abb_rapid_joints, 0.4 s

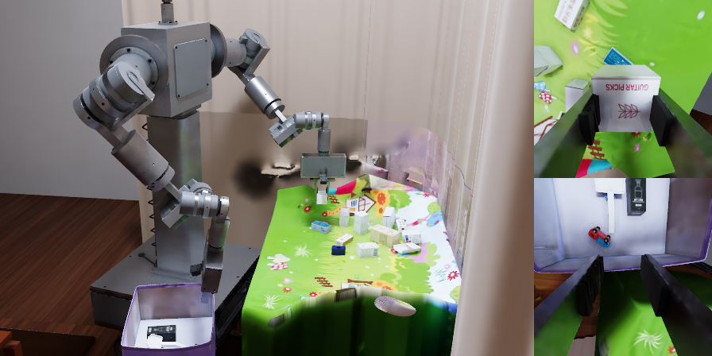R joints 125 -96 -24 -104 -51 116 93, 323 -545 90, -26 10 -96, -38 90 20, 34. L joints 39 90 -34 -65 -38 104 4, 475 146 143, 0 0 -100, -94 -34 0, 33. Camera 943 -1737 923, -32 88 -34, 94 34 0
T_ROB_R: MoveAbsJ [124.7,-95.9,-23.5,-103.6,-51.2,116.0,93.1], vmax, fine, tool0;
T_ROB_R: g_MoveTo 34.2;
T_ROB_L: MoveAbsJ [39.1,89.7,-34.2,-65.2,-37.5,104.2,4.4], vmax, fine, tool0;
T_ROB_L: g_MoveTo 32.6;

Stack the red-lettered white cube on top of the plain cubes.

T_ROB_R: g_MoveTo 34.3;
T_ROB_L: MoveAbsJ [37.2,89.9,-35.4,-59.7,-37.4,101.9,2.6], vmax, fine, tool0;
T_ROB_L: g_MoveTo 29.5;
